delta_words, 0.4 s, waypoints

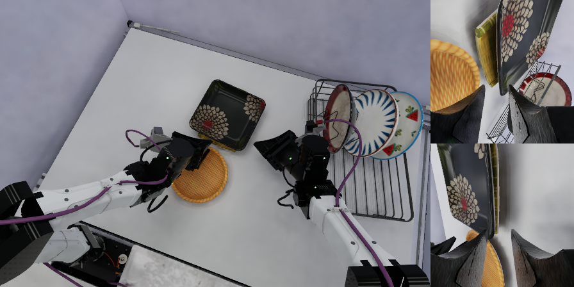R 135 703 240, -35 54 77, 57 77 -29, 29. L -31 703 240, 35 61 71, 29 -79 53, 30. Camera 774, 0 94 33, 100 0 0

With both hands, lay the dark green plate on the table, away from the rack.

R left 20 down 8 away 6 tipaway 1 ccw 3 open 1 L right 4 down 9 away 14 tipaway 1 open 1
